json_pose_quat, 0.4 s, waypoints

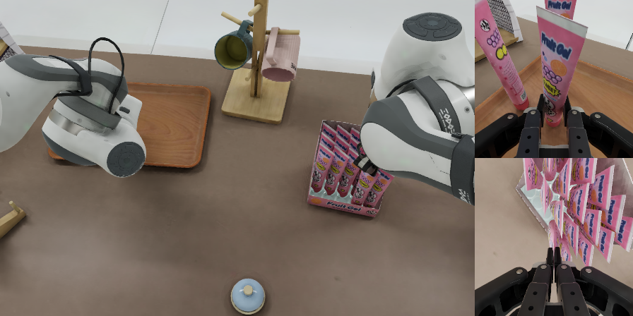R 484 -196 163, 3 -3 -100, 75 -66 4, 4. L 647 427 58, 70 50 -50, 58 -81 0, 25. Camera 2 2 851, 57 7 -82, 12 -99 -1
{"right": {"position": [0.484, -0.196, 0.163], "rotation": [0.018, 0.910, 0.414, 0.009], "gripper": 0.004}, "left": {"position": [0.647, 0.427, 0.058], "rotation": [0.152, -0.825, -0.266, -0.475], "gripper": 0.025}}

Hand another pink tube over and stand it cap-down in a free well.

{"right": {"position": [0.484, -0.196, 0.154], "rotation": [0.015, 0.911, 0.412, 0.008], "gripper": 0.000}, "left": {"gripper": 0.000}}
